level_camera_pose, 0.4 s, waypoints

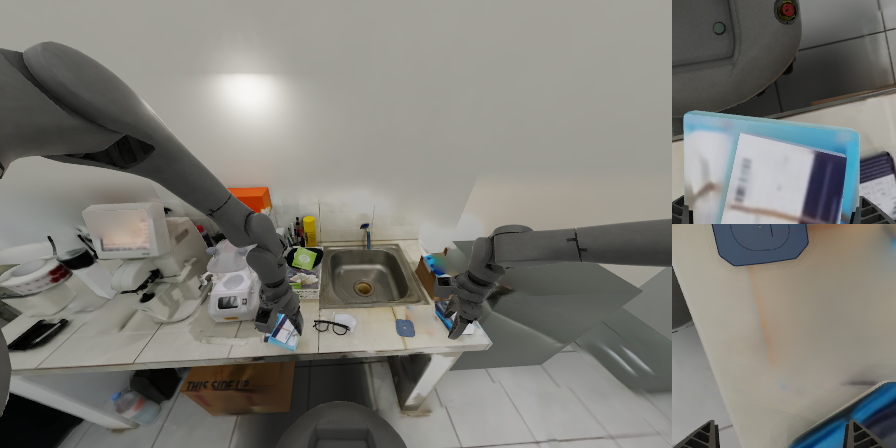R 396 649 355, 0 100 0, 28 0 96, 67. L -163 636 336, 0 100 0, -98 0 17, 87. Base. Camera 712, 0 55 84, 100 0 0
R599662339500600500528500596067 L459659334500600500402500517087 B500500500

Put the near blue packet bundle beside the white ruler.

R599662339500600500528500596068 L459659334500600500402500517082 B493512521
